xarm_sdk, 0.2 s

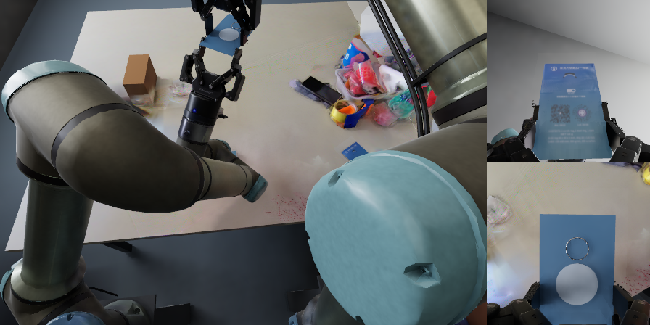R 552 -20 421, 0 0 -100, -53 -85 0, 79. L 531 -7 418, 61 -38 70, 53 85 0, 79. Camera 54 1 760, 47 -7 -88, -10 -99 2
right.set_servo_cartesian([551.8, -20.0, 421.2, -180.0, 0.1, -32.2])
right.set_gripper_position(771)
left.set_servo_cartesian([531.0, -7.1, 418.4, -0.2, 45.9, -32.4])
left.set_gripper_position(768)

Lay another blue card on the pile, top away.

right.set_servo_cartesian([550.3, -18.9, 429.1, -180.0, 0.1, -32.2])
right.set_gripper_position(845)
left.set_servo_cartesian([531.1, -6.7, 419.1, -0.2, 45.9, -32.3])
left.set_gripper_position(755)
